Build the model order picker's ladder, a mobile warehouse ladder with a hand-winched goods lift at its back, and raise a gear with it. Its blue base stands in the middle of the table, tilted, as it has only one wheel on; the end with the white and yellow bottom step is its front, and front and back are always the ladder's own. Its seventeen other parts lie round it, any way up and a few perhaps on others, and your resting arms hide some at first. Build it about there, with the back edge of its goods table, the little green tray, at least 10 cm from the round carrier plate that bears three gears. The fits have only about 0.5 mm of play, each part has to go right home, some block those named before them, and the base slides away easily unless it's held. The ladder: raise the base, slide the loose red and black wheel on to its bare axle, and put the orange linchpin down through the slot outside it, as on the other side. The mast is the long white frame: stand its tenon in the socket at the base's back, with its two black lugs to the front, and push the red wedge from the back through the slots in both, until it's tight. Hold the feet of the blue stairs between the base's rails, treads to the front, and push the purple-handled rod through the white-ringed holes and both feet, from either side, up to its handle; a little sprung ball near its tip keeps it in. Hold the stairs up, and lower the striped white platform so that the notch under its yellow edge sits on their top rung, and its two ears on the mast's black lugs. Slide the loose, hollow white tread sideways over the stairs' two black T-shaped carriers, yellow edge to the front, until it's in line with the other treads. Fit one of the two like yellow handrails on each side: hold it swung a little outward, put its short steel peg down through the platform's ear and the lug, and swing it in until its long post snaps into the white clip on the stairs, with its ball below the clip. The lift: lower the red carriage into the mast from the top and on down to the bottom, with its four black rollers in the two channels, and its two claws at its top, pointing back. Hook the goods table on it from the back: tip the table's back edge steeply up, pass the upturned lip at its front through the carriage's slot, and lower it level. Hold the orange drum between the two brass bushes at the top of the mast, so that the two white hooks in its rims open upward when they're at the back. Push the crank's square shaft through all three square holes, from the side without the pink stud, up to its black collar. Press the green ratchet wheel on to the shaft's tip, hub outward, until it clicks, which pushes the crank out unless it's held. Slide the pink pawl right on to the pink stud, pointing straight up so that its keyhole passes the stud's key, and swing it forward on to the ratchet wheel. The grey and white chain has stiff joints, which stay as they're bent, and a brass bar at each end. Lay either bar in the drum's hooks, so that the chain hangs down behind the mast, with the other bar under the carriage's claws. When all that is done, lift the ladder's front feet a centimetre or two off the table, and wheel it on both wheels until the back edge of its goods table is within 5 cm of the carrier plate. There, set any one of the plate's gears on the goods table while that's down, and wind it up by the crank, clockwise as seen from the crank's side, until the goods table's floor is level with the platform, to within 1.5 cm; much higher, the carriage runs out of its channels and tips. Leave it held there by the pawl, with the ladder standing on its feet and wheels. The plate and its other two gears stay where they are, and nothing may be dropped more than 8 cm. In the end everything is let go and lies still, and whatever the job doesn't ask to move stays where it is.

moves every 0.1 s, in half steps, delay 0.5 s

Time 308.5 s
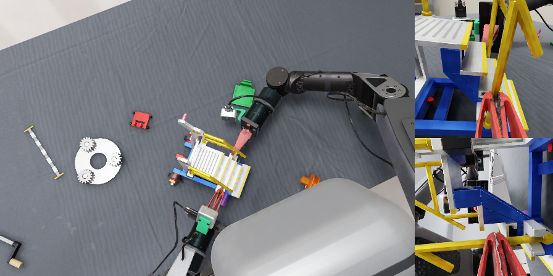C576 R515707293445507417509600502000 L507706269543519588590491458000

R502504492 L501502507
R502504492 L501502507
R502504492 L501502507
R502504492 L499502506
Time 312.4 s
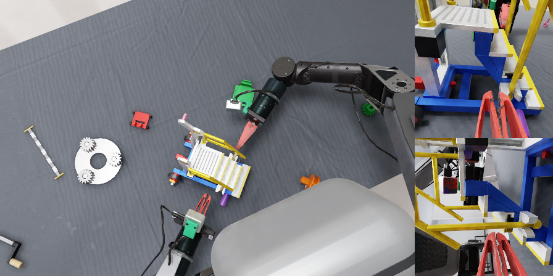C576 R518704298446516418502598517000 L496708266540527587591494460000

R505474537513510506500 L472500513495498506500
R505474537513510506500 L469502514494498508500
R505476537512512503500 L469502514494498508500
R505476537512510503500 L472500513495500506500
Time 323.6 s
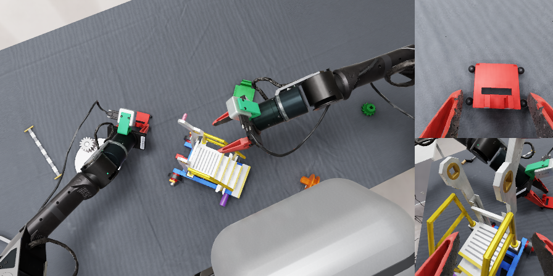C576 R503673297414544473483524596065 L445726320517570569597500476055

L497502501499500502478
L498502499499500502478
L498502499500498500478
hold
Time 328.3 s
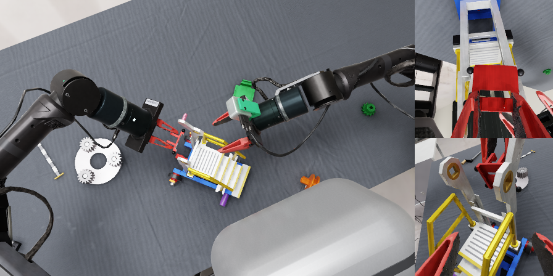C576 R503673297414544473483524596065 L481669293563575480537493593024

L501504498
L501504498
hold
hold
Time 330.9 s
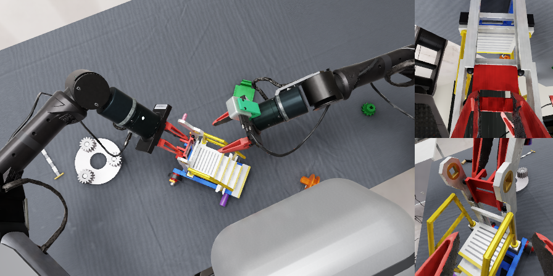C576 R503673297414544473483524596065 L484672291565572474536501593024

L499508502
L499508502
L500508500
L500506500
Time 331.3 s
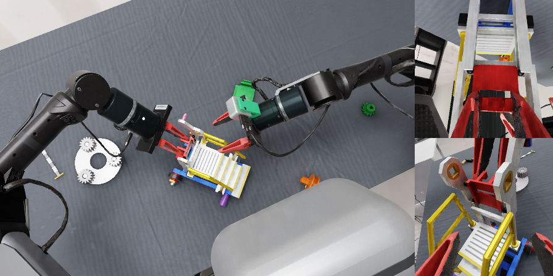C576 R503673297414544473483524596065 L484673292565572475536501593024

L500506500
L500504500
hold
hold
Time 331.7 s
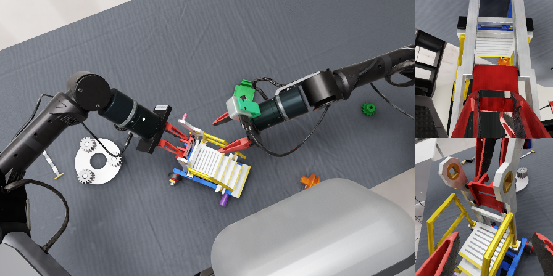C576 R503673297414544473483524596065 L484674292565572475536501593024

hold
hold
hold
hold
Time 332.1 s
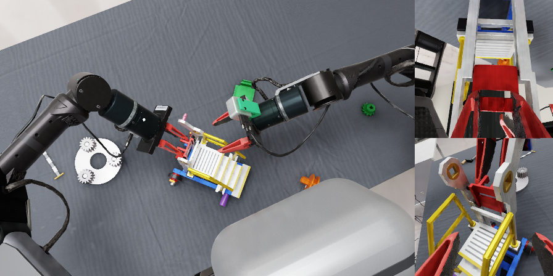C576 R503673297414544473483524596065 L484675292565572475536501593024

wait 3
L499512502
L500524500
L500532500
L500520500
L500520500
L500524500
L500532500
L502520501
L500520500
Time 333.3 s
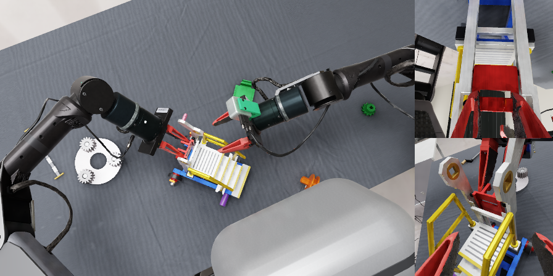C576 R503673297414544473483524596065 L484679292565572475536501593024

L500524500
L500532500
L500522500
L500520500
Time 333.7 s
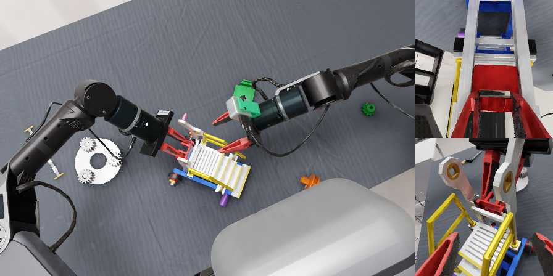C576 R503673297414544473483524596065 L484684292565572475536501593024

L500524500
L500532500
L500520500
L502520501
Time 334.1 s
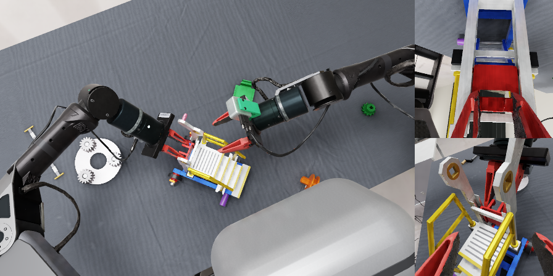C576 R503673297414544473483524596065 L484689292565572475536501593024

L500524500
L500532500
L500520500
L500520500
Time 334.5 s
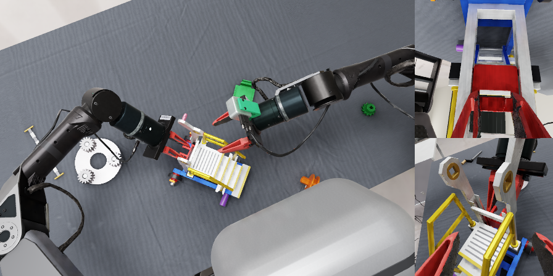C576 R503673297414544473483524596065 L484693292565572475536501593024

L500522500
L500526500
L500522500
L500520500
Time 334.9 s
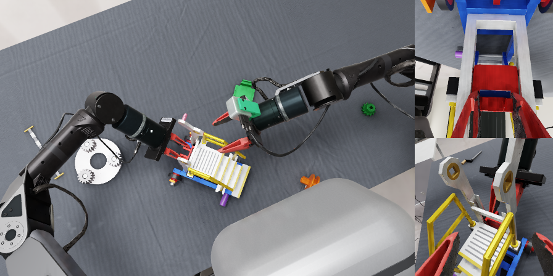C576 R503673297414544473483524596065 L484698292565572475536501593024

L500518500
L500516500
L500516500
L500514500
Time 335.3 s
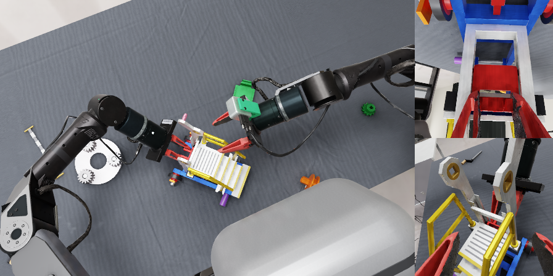C576 R503673297414544473483524596065 L484702292565572475536500593024

L500514500
L500510500
L500510500
L500508500
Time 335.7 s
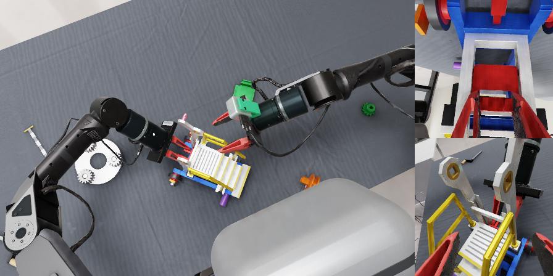C576 R503673297414544473483524596065 L484705292565572475536500593024

L500508500
L500508500
L500508500
L500508500
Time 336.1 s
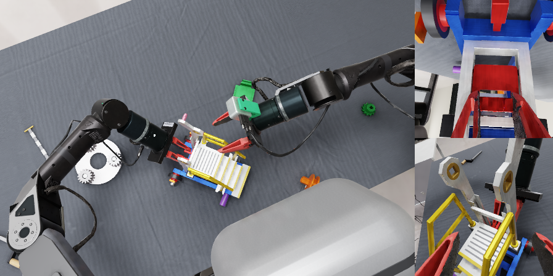C576 R503673297414544473483524596065 L484707292565572475536500593024

L500506500
L500506500
L502506501
L500506500
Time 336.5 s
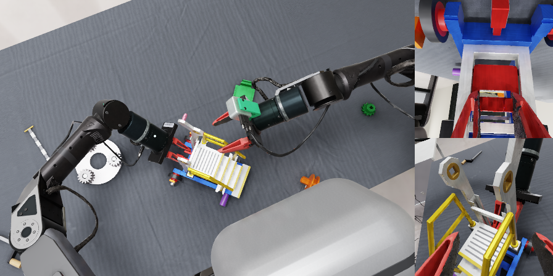C576 R503673297414544473483524596065 L484708292565572475536501593024

L500506500
L500504500
L500506500
L500506500
